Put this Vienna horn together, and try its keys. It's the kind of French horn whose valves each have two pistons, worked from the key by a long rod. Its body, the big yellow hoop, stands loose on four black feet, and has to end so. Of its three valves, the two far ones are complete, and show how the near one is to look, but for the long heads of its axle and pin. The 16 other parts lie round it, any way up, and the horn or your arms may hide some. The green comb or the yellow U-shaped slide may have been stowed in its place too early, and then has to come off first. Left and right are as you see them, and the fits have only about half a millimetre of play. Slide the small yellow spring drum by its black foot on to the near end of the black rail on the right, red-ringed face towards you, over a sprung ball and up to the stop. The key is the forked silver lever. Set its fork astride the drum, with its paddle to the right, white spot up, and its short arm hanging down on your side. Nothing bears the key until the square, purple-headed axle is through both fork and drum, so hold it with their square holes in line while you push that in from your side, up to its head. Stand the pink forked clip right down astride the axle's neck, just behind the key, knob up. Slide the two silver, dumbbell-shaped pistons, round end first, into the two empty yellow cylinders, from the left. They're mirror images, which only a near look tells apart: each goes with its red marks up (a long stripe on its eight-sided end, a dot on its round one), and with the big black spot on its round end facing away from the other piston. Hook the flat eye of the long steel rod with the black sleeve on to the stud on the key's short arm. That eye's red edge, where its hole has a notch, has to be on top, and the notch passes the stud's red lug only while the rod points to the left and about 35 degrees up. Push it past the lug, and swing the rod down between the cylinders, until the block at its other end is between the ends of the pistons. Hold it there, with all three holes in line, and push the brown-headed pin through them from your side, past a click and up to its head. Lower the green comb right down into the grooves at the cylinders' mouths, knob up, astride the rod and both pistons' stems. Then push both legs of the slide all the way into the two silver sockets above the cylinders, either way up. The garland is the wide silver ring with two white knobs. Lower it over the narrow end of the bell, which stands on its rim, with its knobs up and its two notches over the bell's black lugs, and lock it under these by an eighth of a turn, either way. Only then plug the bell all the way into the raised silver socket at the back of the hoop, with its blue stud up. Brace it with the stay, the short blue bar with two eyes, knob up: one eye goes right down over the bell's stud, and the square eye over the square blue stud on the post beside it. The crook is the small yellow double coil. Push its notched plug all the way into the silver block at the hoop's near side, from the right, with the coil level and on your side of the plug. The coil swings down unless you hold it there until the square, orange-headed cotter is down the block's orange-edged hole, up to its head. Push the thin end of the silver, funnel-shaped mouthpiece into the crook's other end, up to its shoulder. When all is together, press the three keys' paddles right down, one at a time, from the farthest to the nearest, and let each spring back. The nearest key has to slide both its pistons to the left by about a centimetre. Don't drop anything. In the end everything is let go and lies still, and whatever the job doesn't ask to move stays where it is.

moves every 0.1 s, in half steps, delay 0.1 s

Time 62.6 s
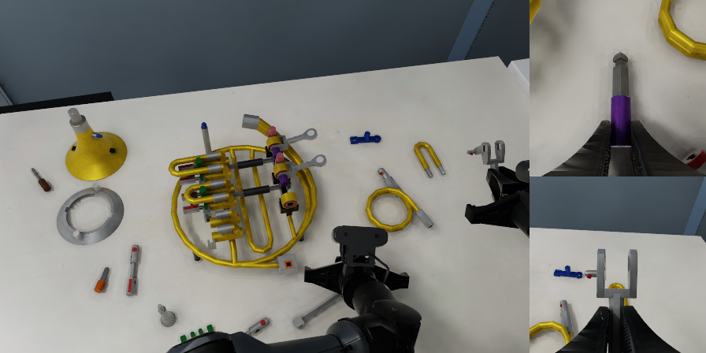C556 R586635342491541591599493513010 L536681326505573568600500493014

R578476569497516445491 L399420498466524509490
R576490569485516441491 L378432489461530506490
R558516566469508438491 L379444473462536500490
R543536563453500440491 L386450464465538492490
R520552554442492442491 L403452459474540484490
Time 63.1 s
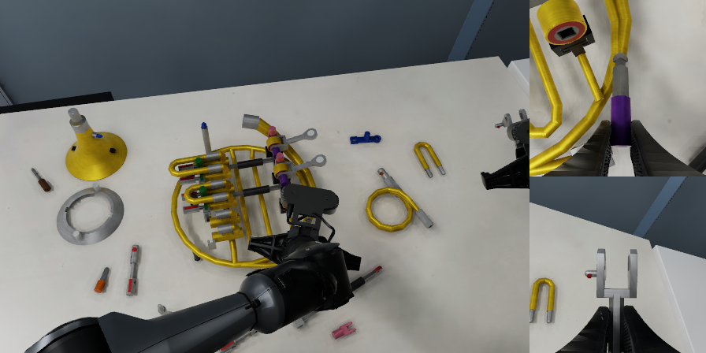C556 R599634356514549586590458509010 L513666324510588547598501479014

R507556548438488444491 L414452454481540477490
R485560532439478452491 L426450456492538472490
R467562519437470462491 L434450457501536470490
R437564504437460476491 L440448466513530468490
R416566495437454486491 L444446471521524469490
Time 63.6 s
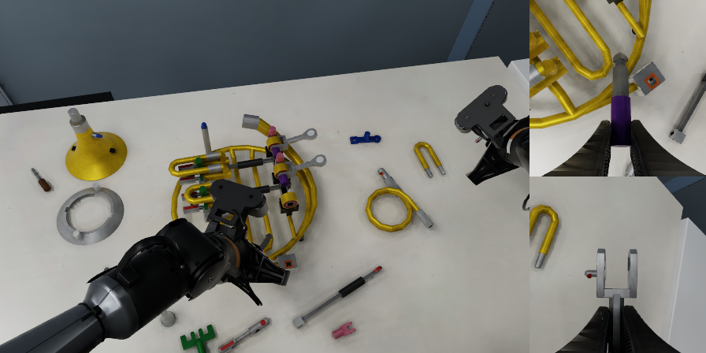C556 R597647365525575561567441545010 L493657314533589531588482457014

R393562483439446499491 L446446481531518470490
R378558479443440505491 L445446487537514471490
R365548473449434514491 L442446497542506476490
R357540467454432521491 L437448502547500481490
R350528462459430526491 L430450507551492488490
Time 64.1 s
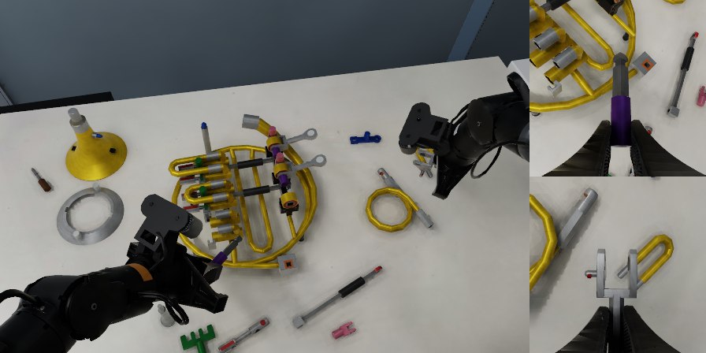C556 R574659362505595532540469586010 L479648309553574542579476444014

R346520460465430531491 L423454510552486492490
R351508458472434534491 L415458515551478498490
R357500457476438537491 L406462516550474504490
R375492460481446533491 L408466516543472507490
R389486462485454532491 L414468517539472508490
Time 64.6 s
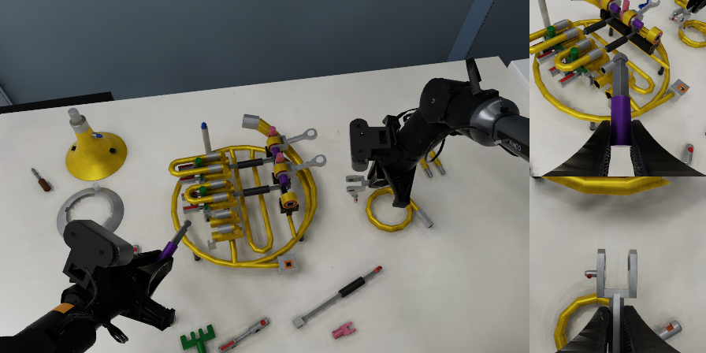C556 R544663355475597506500494600010 L463641309548553570585491449014

R408486467490466525491 L447476514526480504490
R423488474493476519491 L474482510514490502490
R442490481496486512491 L491488507506496501490
R455492487497494506491 L497490504
R475494492 L499490504
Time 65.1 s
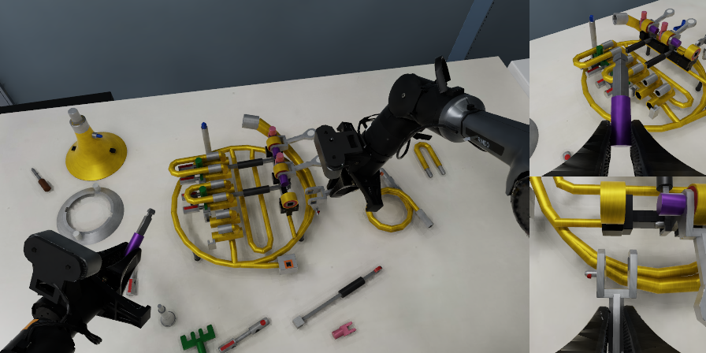C556 R528662350463593494480498598010 L454639311538545581590500457014

R486494496 L499492504
R494494497 L500492502
R496494497 L500492502
R498496498 L502494502
R498496498 L500494502
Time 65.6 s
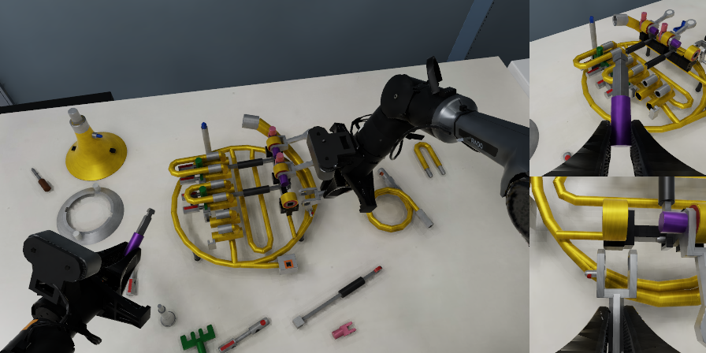C556 R525662349462592494479498598010 L454638311538544581590500457014

R498496498 L500496502
R498496498 L500496502
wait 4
R502496500
R502496498500500502491
R498496498
R496496497
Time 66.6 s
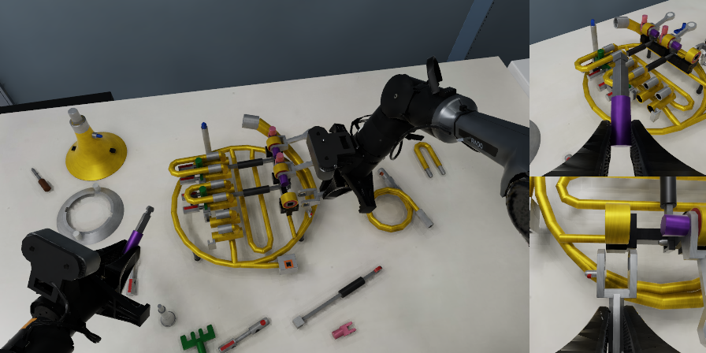C556 R525662348462592493480499598010 L454638311538544581591500457014

hold
hold
hold
hold
hold
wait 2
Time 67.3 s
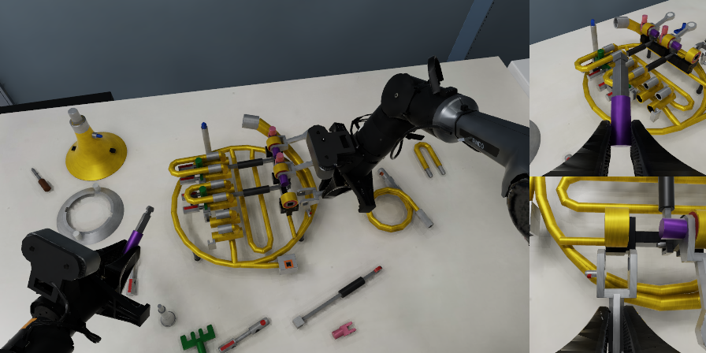C556 R525661348461592493480499598010 L454638311538544581591500457014

hold
hold
hold
R502500500
R498500500
R494500497
R492500497
R492500499
R494500499
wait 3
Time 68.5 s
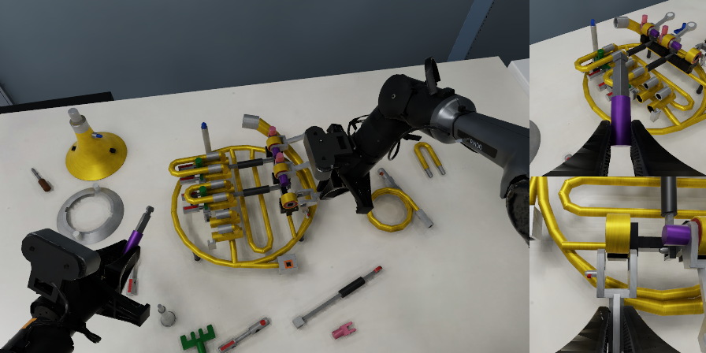C556 R524661348461592493480499598010 L454638311538544581591500457014

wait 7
R499500504
R500502502
R498502502
R494502501
R490500500
R488502500
R486502500
R486502500
R486502500
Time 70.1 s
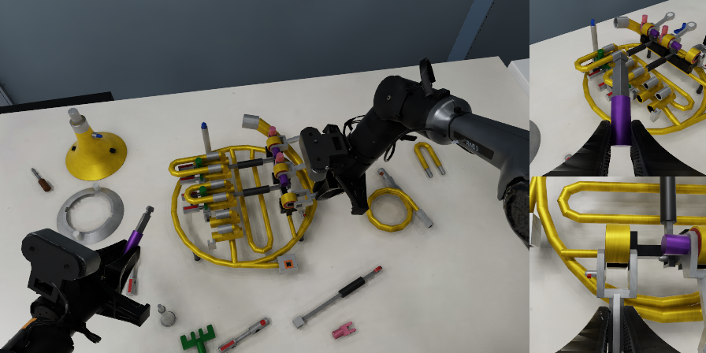C556 R522661347461592493480499598010 L454638311538544581591500457014

R486502500
R486502500
R488504500
R493506503
R497506504
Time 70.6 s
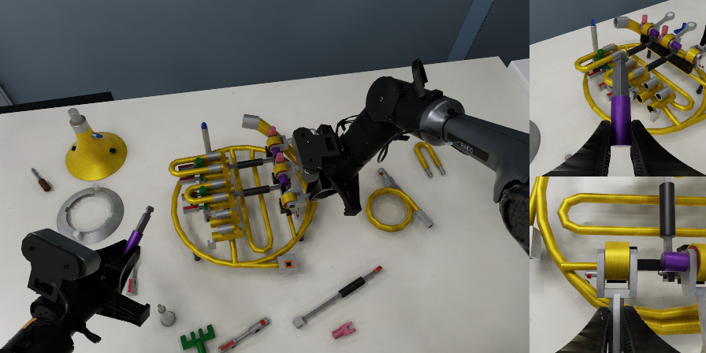C556 R519660347461592493480498598010 L454638311538544581591500457014

R500506502
R500506502
R500506502
R500504502
hold
hold
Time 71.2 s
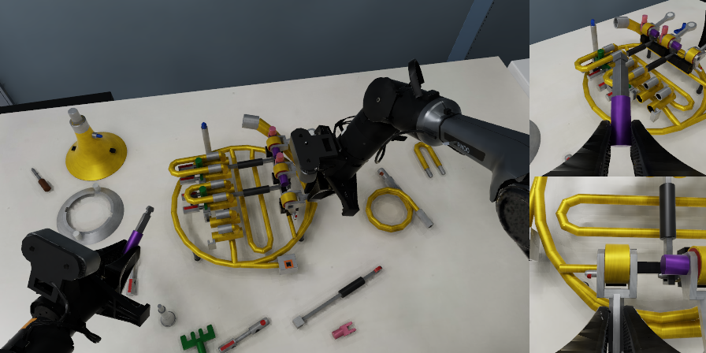C556 R518661347461592493480499598010 L454638311538544581591500457014

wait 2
L510506512492496489490
L518510525483492479490
L536516540475484468490
L551526550466478460490
L569536553464472458490
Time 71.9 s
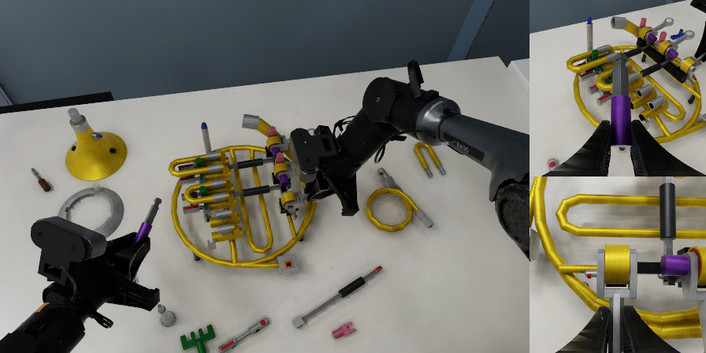C556 R518661347461592493480499598010 L458638315540546579591486462014

L583540553462468456490
L596548543466468460490
L606548537470466461490
L618550523473464463490
L626550512479464464490
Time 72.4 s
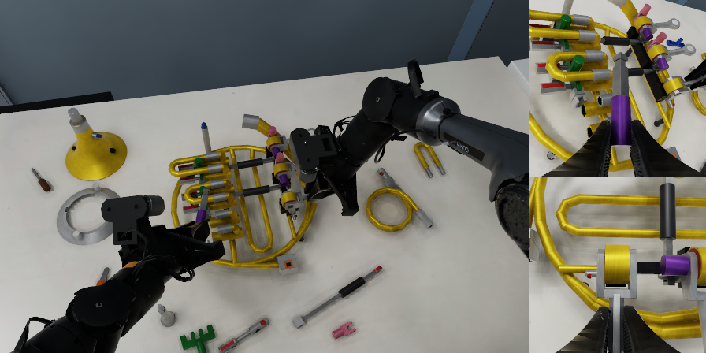C556 R518661347461592493480499598010 L478648325539555574588453488014

L630548496487470470490
L630550484489468468490
L619544478494474471490
L607538474500478474490
L577526490503484480490
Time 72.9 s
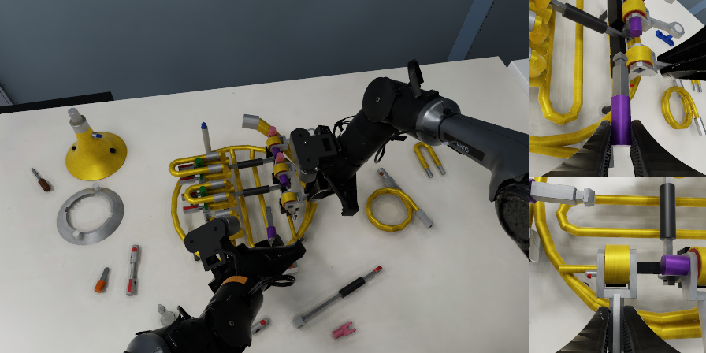C556 R518661347461592493480499598010 L505659323536555575575435512014

L554516504504488486490
L525506520505494493490
L506500529
L496498524
L496498515
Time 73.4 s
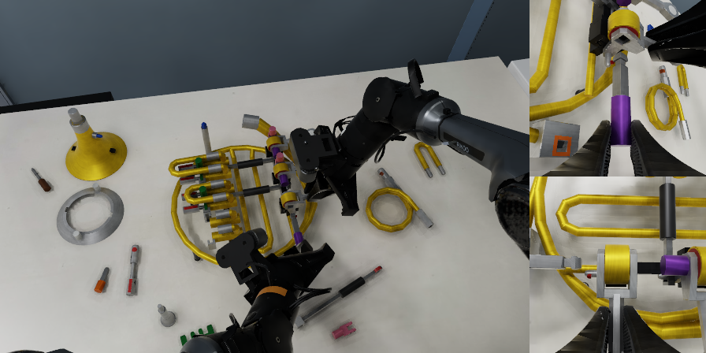C556 R518661347461592493480499598010 L514663324536551578568429516014

L499500506
hold
hold
hold
hold
hold
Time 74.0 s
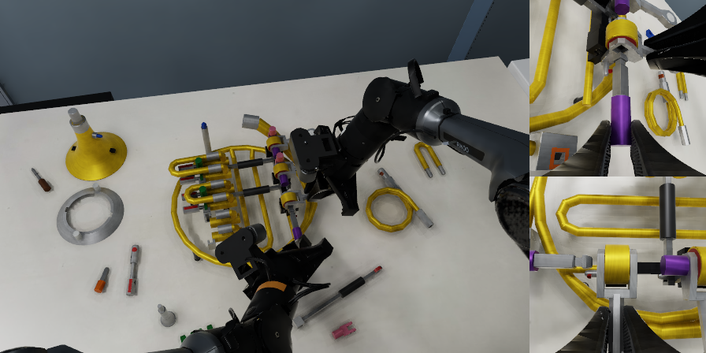C556 R518661347461592493480499598010 L514662325535551579568429515014

hold
L502502498
L504500499502500502490
L502500502
L498498510
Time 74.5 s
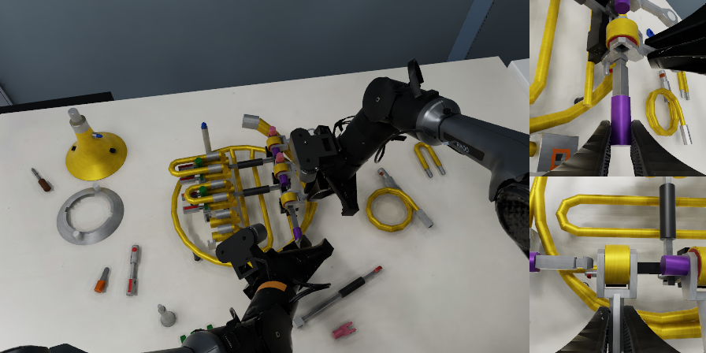C556 R518661347461592493480499598010 L514663325535551578569429515014

L494498513
L496496512
L499498508
L499498504
L499498504
